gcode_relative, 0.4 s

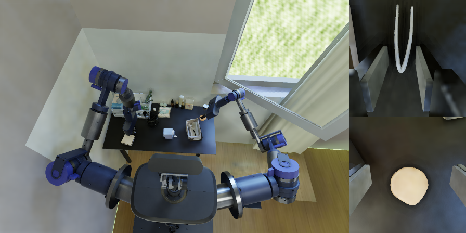R 581 -172 72, 12 45 -88, 97 -25 0, 67. L 431 332 17, 1 2 -100, 98 -17 1, 23. Camera -174 -6 1301, 50 3 -86, 7 -100 0

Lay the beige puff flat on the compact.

T1 G91 G1 X-1.7 Y1.3 Z-29.8 A-0.5 B0.0 C-0.2 S66.8
T2 G91 G1 X0.0 Y0.0 Z0.0 A0.0 B0.0 C0.0 S22.8
